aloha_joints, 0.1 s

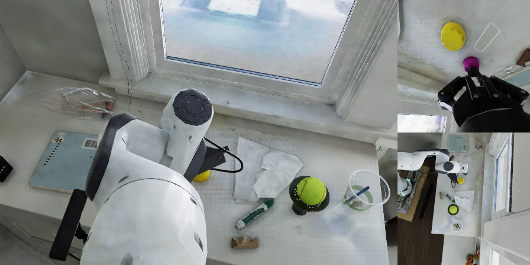R joints 37 -2 -10 -134 23 154 -47, 521 284 52, 24 35 -91, -82 57 0, 23. Camera 124 8 761, 54 25 -80, 44 -90 1
[0.648, -0.043, -0.181, -2.334, 0.404, 2.682, -0.812, 0.26]

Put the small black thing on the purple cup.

[0.648, -0.034, -0.180, -2.334, 0.411, 2.688, -0.823, 0.05]
